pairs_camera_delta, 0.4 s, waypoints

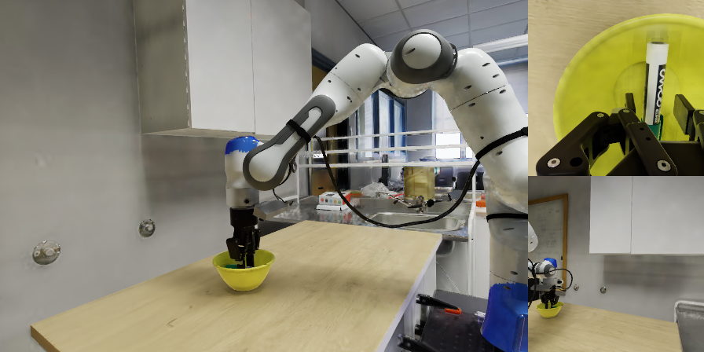R -49 246 814, 4 100 5, -47 6 -88, 42. Camera 340, -4 -100 -5

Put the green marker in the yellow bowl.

position x=-2 y=-46 z=-2 rotation rx=+0.0 ry=+0.1 rz=+0.0 grip=+1
